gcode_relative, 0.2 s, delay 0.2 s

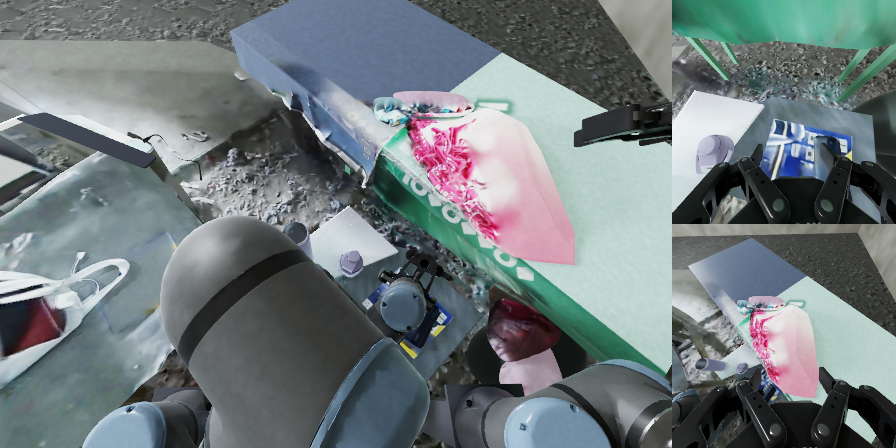R 370 -363 593, 50 1 -87, 1 -100 -1, 87. L 318 -185 100, 40 -25 -88, -57 -82 -2, 88. Camera 73 9 917, 46 -1 -89, -1 -100 0

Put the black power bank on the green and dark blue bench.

T2 G91 G1 X-7.2 Y-2.3 Z-5.9 A-0.3 B-0.1 C0.0 S87.6
